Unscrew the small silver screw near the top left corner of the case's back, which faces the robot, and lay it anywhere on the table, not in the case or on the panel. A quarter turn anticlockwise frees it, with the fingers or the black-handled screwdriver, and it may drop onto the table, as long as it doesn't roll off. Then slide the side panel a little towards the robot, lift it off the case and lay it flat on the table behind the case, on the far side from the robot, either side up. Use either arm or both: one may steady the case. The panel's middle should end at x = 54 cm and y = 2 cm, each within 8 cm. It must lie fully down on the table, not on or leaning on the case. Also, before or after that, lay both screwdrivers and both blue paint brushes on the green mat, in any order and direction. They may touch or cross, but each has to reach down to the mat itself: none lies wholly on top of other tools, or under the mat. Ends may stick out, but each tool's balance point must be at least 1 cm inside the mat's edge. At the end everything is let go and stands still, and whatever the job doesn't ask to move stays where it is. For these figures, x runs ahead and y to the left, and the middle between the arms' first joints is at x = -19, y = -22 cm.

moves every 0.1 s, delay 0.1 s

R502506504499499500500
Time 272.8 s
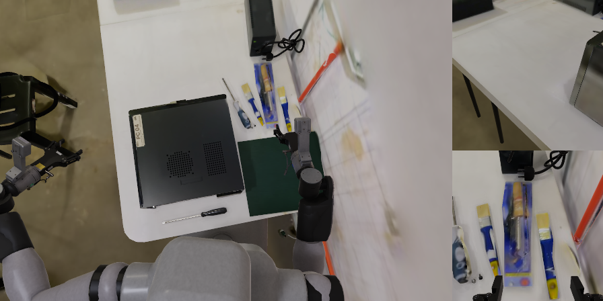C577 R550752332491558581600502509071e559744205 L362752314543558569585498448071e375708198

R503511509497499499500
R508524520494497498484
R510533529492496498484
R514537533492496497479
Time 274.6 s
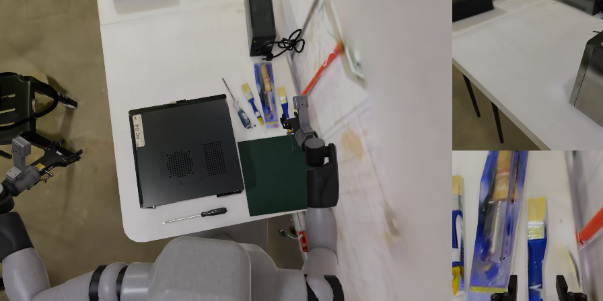C577 R556774349488572568598500518040e570740226 L362752314543558569585498448071e375708198

R500505503
R499505503
R498506504
R498505503
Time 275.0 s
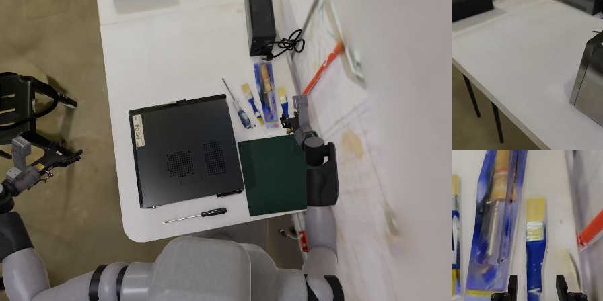C577 R556776351488572568598500518040e570740226 L362752314543558569585498448071e375708198

R499505503
R499506504
R499505503
R499505503
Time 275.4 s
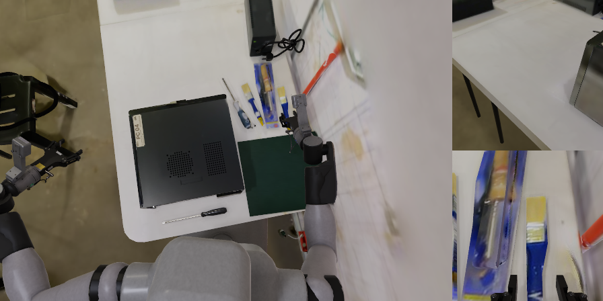C577 R556779352488572568598500518040e569740227 L362752314543558569585498448071e375708198

R499506504
R498506503
R498505503
R499506503
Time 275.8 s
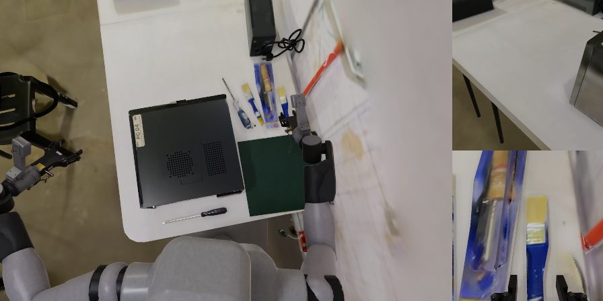C577 R556781353488572568598500518040e569740228 L362752314543558569585498448071e375708198

R499506502
R499506501
R499507501e504499500
R499506500e504499499
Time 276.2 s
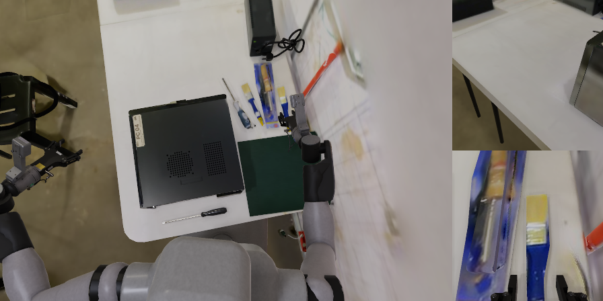C577 R556783354488572568598500518040e568740229 L362752314543558569585498448071e375708198

R501505500
R500504500
R500505500
R500505500
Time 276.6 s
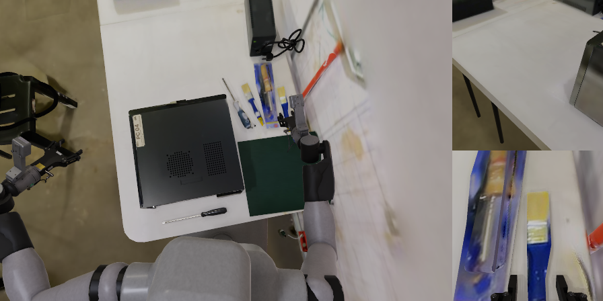C577 R556785354488572568598500518040e569740229 L362752314543558569585498448071e375708198

R500506499
R499506499
R499506499
R499507498
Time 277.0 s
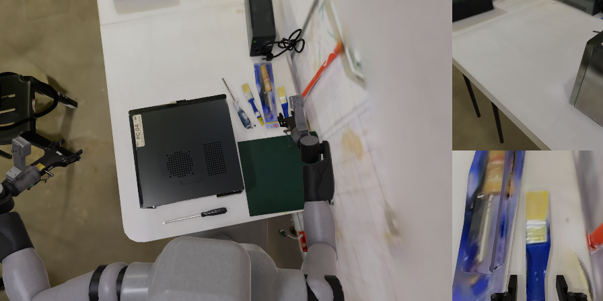C577 R556786355488572569598500518040e569740229 L362752314543558569585498448071e375708198

R500500500500500500500
hold
hold
hold
R500501500499500500481
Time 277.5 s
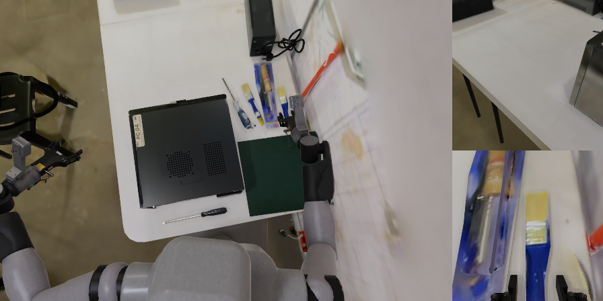C577 R556786355488571569598500518040e569740229 L362752314543558569585498448071e375708198

R500501500499500500481
R499500500499500501468
R499500500500500500476
R500500500500500500476
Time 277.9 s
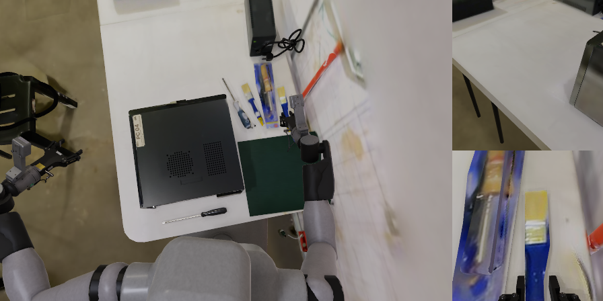C577 R556786355488572568598500518025e569740229 L362752314543558569585498448071e375708198

R500500500500500500476
hold
R500489500
R500478500
R501470502
R502469503
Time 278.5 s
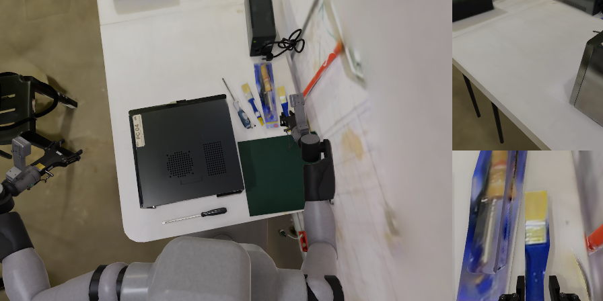C577 R556782354488573567598500518025e570739230 L362752314543558569585498448071e375708198

R501481503
R501491502
R501498501
R501498501
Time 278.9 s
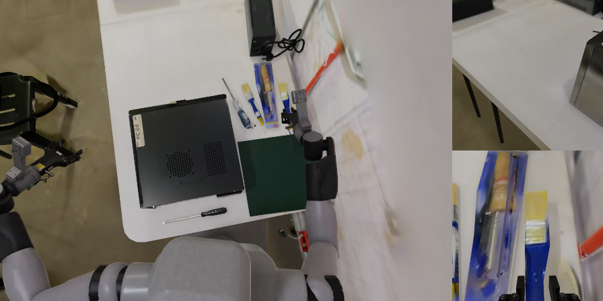C577 R556776355488572568598500518025e570739230 L362752314543558569585498448071e375708198

hold
R501499501
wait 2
R499499492
R496500485
R491504465499502500490
R486505451
R481506441499501501490
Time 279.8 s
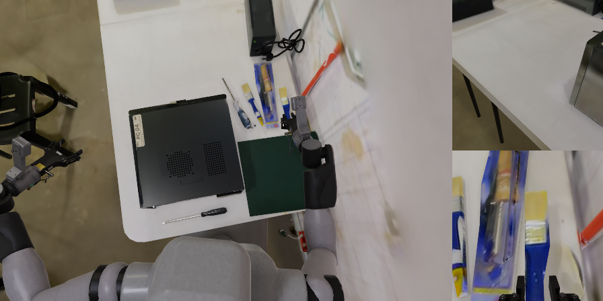C577 R553774344490572569599499516025e568741219 L362752314543558569585498448071e375708198

R482507438499502501490
R482507436
R482507435499502500490
R483508438
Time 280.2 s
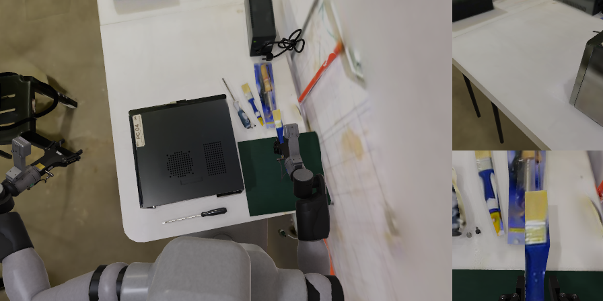C577 R547775323491571570599499514025e564742199 L362752314543558569585498448071e375708198

R481509439498502501490e493479440
R487517456
R491526472
R497526486
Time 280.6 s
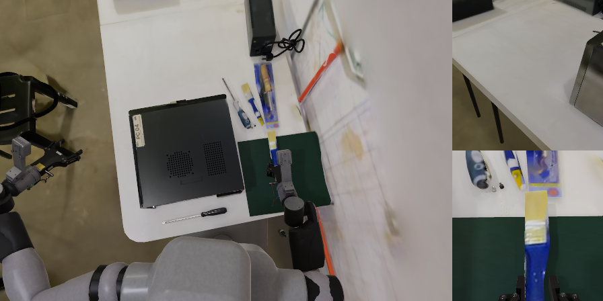C577 R542779305492571570599500511025e561736180 L362752314543558569585498448071e375708198

R499523492
R500513497499500500514
R499506497499500500514
R498502499500500500512
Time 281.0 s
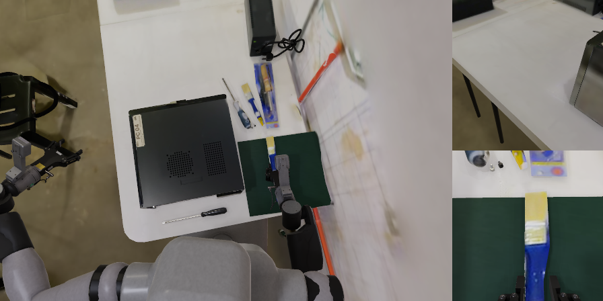C577 R542785302492572569599500511031e561734177 L362752314543558569585498448071e375708198

R499502499
R499502498
R499501498
R499501498
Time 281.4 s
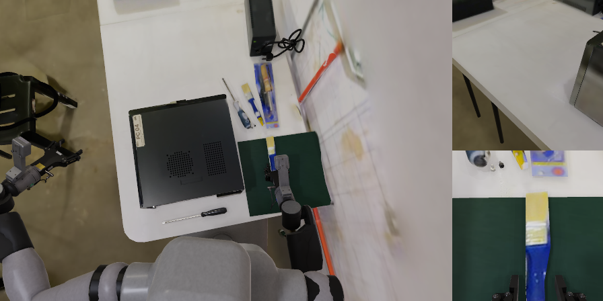C577 R541786302492572569599500511038e561734177 L362752314543558569585498448071e375708198

hold
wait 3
R500495500
R500490500
R498478505500499500500
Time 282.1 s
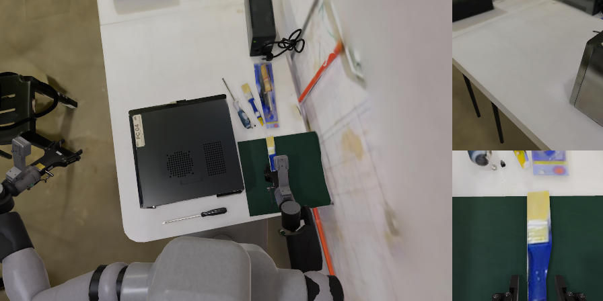C577 R541784302492572569599500511038e561735178 L362752314543558569585498448071e375708198

R496469510
R485473531502495500500
R474485547502492500500
R469492556502491500508
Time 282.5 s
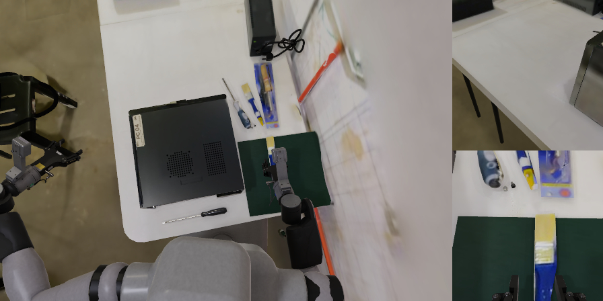C577 R535777310488573567598500517038e561739189 L362752314543558569585498448071e375708198

R469493558502490500508
R469494557501490500508
R470494557501491500500
R470494554501491500505
